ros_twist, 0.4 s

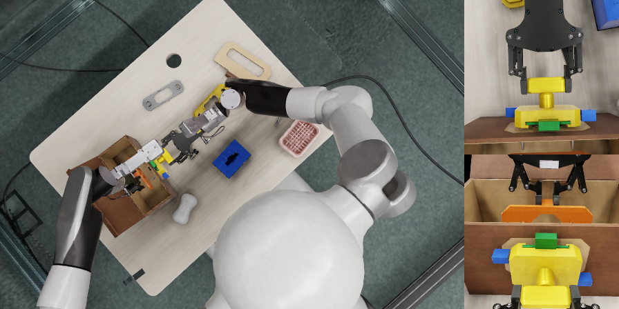R 372 61 79, 7 96 -27, 100 -8 0, 48. L 383 171 132, -2 -19 -98, -100 9 1, 14. Camera 182 -22 1421, 5 -4 -100, -67 -74 0

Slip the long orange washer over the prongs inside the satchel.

right_twist: {linear: {x: 0.000, y: 0.000, z: 0.000}, angular: {x: 0.00, y: 0.00, z: 0.00}}
right_gripper: {position: 0.003}
left_twist: {linear: {x: -0.001, y: -0.004, z: -0.025}, angular: {x: 0.00, y: 0.00, z: 0.00}}
left_gripper: {position: 0.000}
